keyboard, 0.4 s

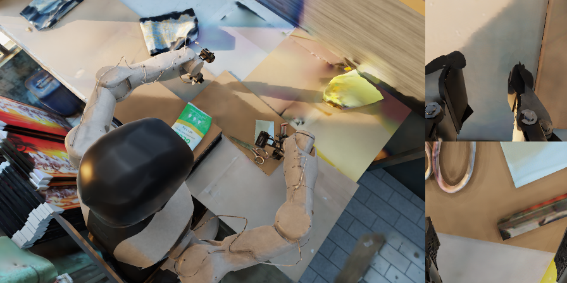R 292 1133 291, -15 96 22, 42 -14 89, 102. L -77 1144 654, 8 97 23, 71 11 -70, 31. Camera 1198, 0 96 27, 100 0 0

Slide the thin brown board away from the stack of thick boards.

R> d6 f5 s16 i1 q16 l2 x1 L> x1
